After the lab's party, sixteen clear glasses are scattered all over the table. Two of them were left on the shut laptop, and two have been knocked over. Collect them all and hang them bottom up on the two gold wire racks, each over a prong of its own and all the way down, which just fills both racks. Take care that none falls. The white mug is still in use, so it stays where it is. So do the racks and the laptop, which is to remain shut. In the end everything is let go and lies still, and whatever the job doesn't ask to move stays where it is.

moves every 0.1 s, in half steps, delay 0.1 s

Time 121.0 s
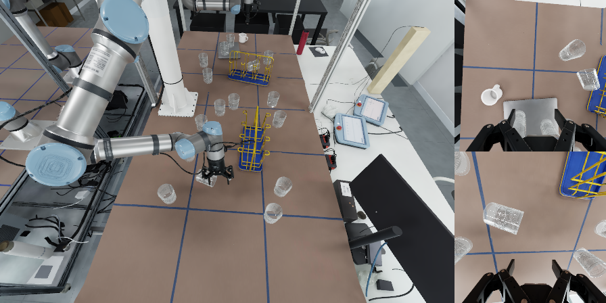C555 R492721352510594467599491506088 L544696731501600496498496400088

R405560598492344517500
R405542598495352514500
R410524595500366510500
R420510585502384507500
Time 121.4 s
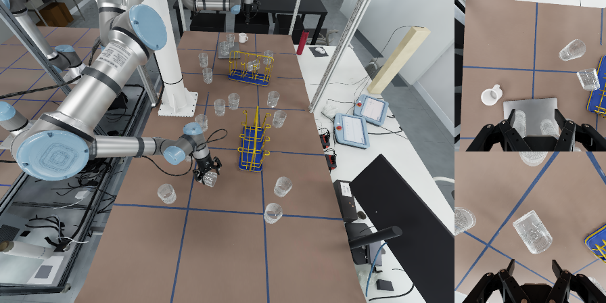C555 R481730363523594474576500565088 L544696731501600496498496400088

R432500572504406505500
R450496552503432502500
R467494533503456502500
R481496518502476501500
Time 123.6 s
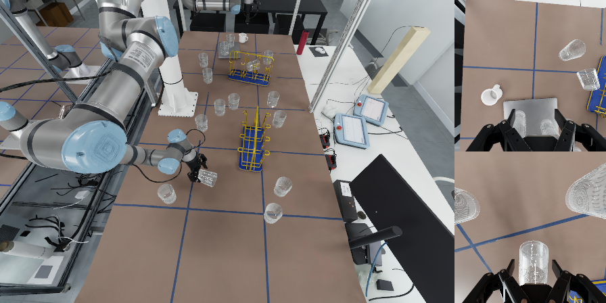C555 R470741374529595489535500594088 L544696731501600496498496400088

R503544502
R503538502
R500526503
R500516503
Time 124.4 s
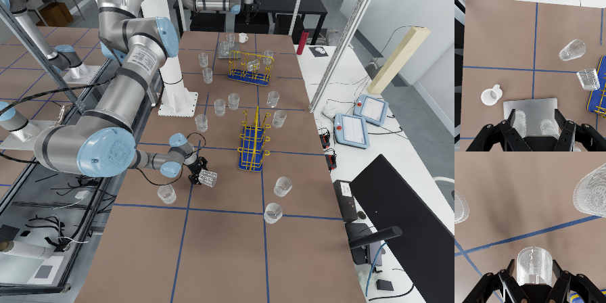C555 R470748374529595489536500593082 L544696731501600496498496400088

R502484504501500498466
R502472504501500498468
R502462501500500497468
R503454500498500499468
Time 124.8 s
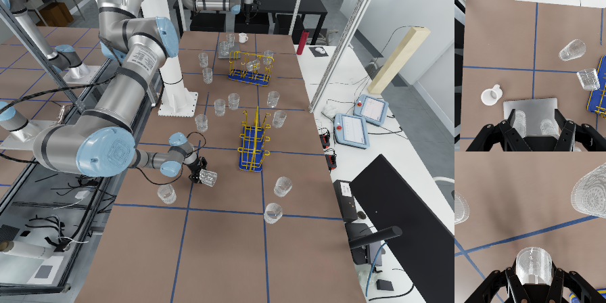C555 R470747374529595489536500593073 L544696731501600496498496400088

R503450500
R501454498
R501466498
R501476498
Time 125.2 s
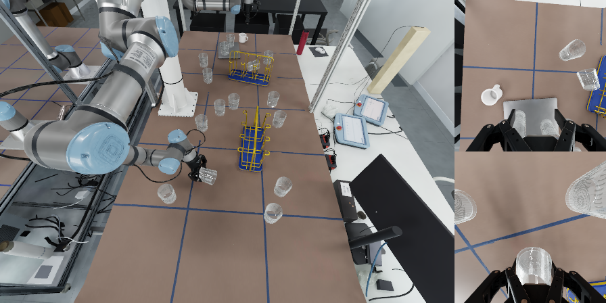C555 R470741374529595489536500593073 L544696731501600496498496400088

R501486498
R501492498
R501496498
hold
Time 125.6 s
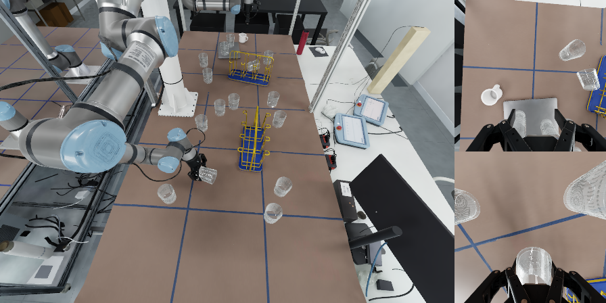C555 R470740374529595488536500593073 L544696731501600496498496400088

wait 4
R500498503501502498490
R506496509502506497490
R514490518505512494490
R522484530509520489490
R534476541512530484490
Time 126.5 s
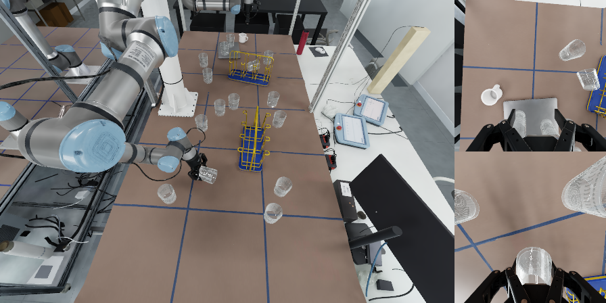C555 R470739374530595488537500593073 L544696731501600496498496400088

R546468555516538479490
R556458565521548476490
R563450576525554471490
R568440582530560468490
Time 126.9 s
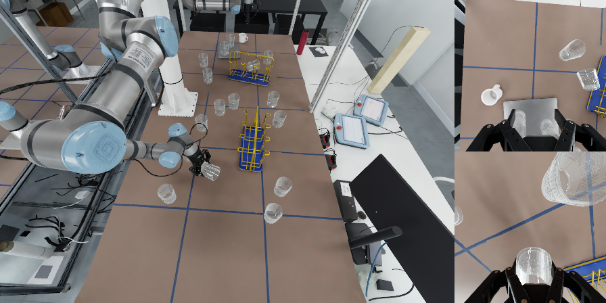C555 R475735380536593489551491586073 L544696731501600496498496400088

R573430589534566466490
R578418592539570462490
R581408595543574460490
R581400595547576458490
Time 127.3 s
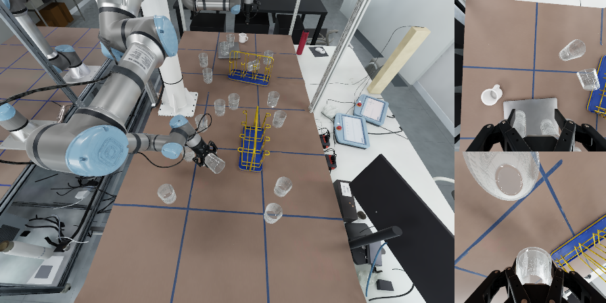C555 R483728389544589490567475570073 L544696731501600496498496400088

R581390595550576458490
R579384594553576457490
R576376591557576458490
R573372586560574458490
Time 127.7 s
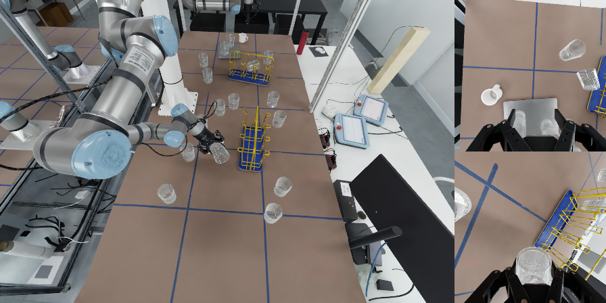C555 R492716400556582490578452540073 L544696731501600496498496400088

R569368581563572457490
R564366574563568457490
R558366569563564460490
R553368563562560462490
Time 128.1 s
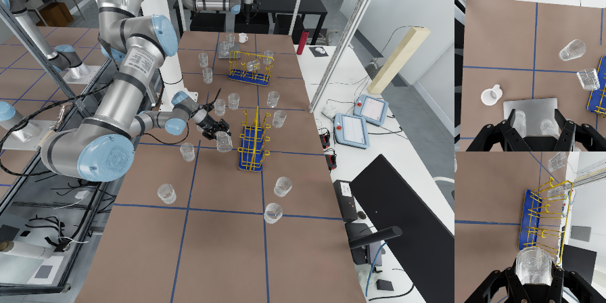C555 R501701410567574490574433502073 L544696731501600496498496400088

R547374557560554465490
R542380550556548467490
R537390541552544469490
R532402534546538472490
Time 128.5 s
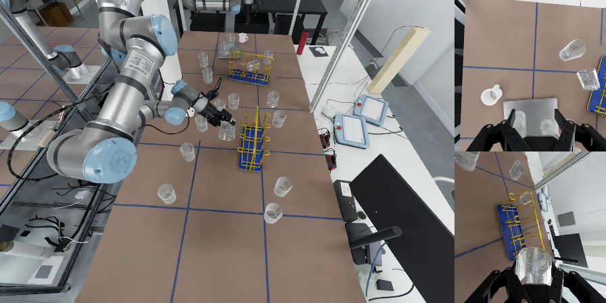C555 R508684418576564490557426464073 L544696731501600496498496400088

R524416528541530476490
R519432522532524482490
R512450517524516485490
R509468512514510491490
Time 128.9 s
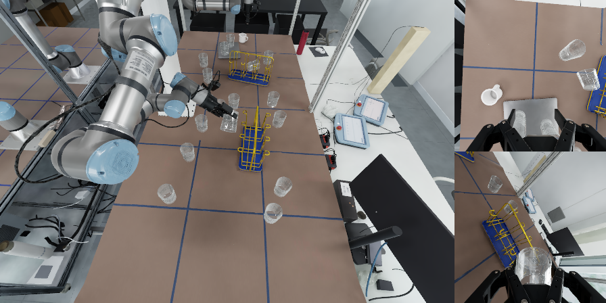C555 R511674421581558490543429445073 L544696731501600496498496400088

R507482508509506494490
R504490505505504496490
R502496504
R502496504
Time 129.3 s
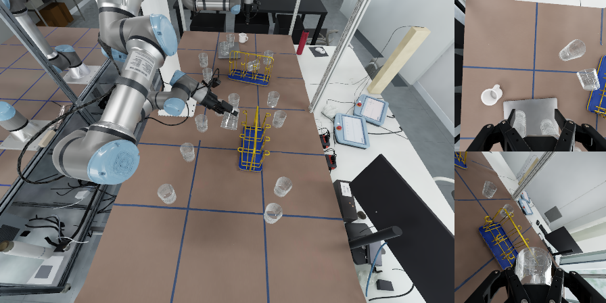C555 R512671422582556490539430440073 L544696731501600496498496400088

hold
hold
hold
hold
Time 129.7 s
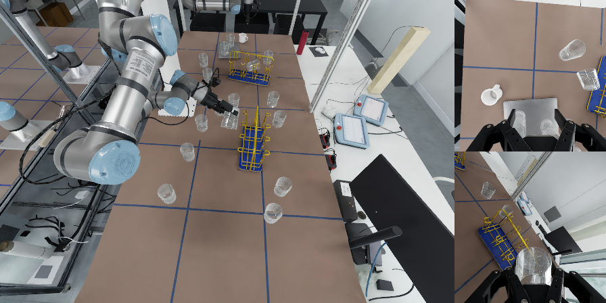C555 R512670422583555489538431439073 L544696731501600496498496400088

R502504501503500500490
R509510504508504496490
R519520512519512492490
R531530519529520485490
R542540527543528477490
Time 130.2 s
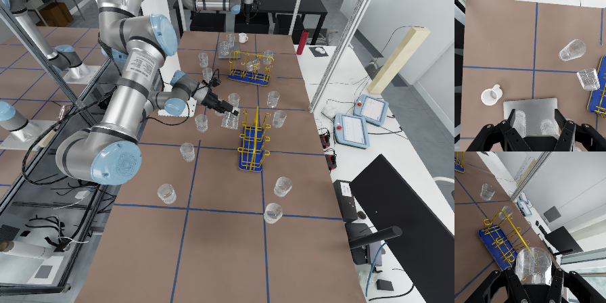C555 R513671423583554490536432436073 L544696731501600496498496400088

R554548539552534472490
R559552551563538467490
R564554561571538464490
R565554570575538462490
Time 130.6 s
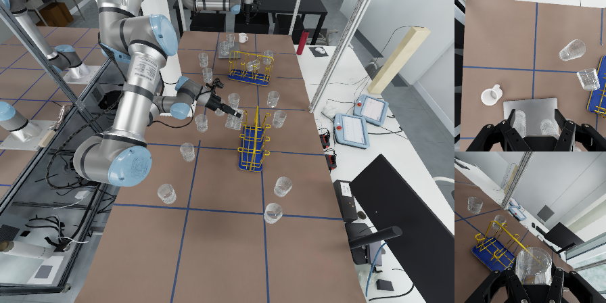C555 R519676428587547489520444420073 L544696731501600496498496400088

R563550576576536460490
R560544579576534460490
R554538577572530465490
R548532572566526467490
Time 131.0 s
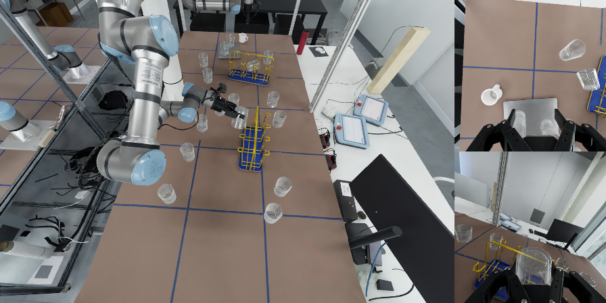C555 R526682436593536488499470404073 L544696731501600496498496400088

R538524562553520473490
R528518546540514480490
R518512529525510487490
R511508516516506492490
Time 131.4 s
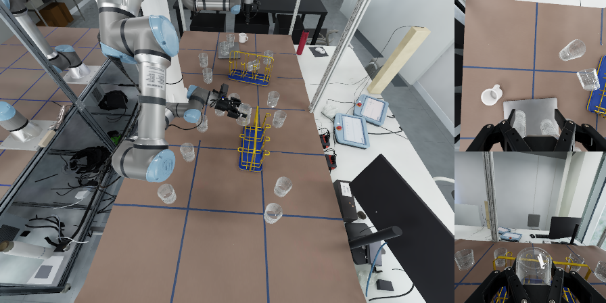C555 R531685444595528487488495401073 L544696731501600496498496400088

R505504506508502496490
R503504502
hold
hold
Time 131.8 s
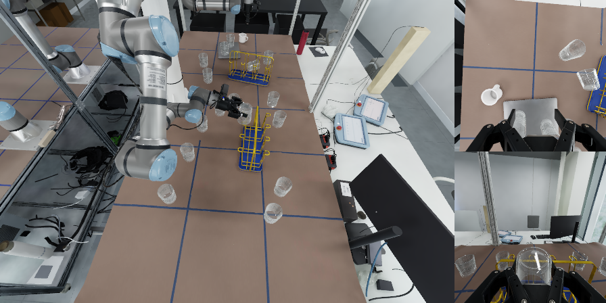C555 R532686446596526487487500401073 L544696731501600496498496400088

hold
hold
hold
hold
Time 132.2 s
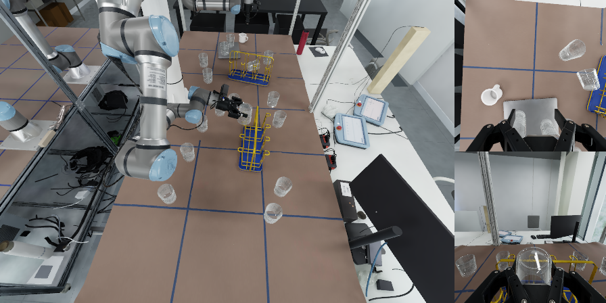C555 R532686446596526487487500401073 L544696731501600496498496400088

hold
R500510500
R500522503
R501534506500502500490
R501540508
R501544508
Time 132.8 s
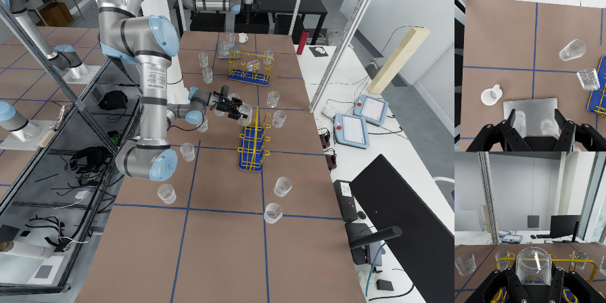C555 R532688446596526487487500401073 L544696731501600496498496400088

R500548507
R499548504
R499550504
R499550504
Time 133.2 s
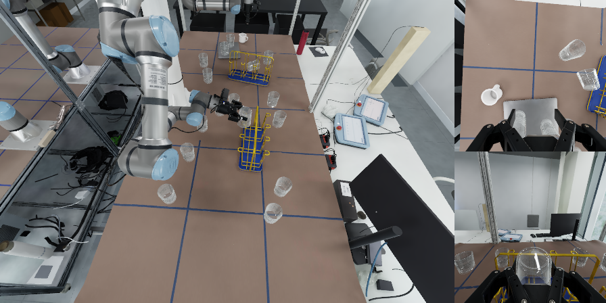C555 R533694446596526486486500401073 L544696731501600496498496400088

R499550504
R498550503
R499540502
R499542502
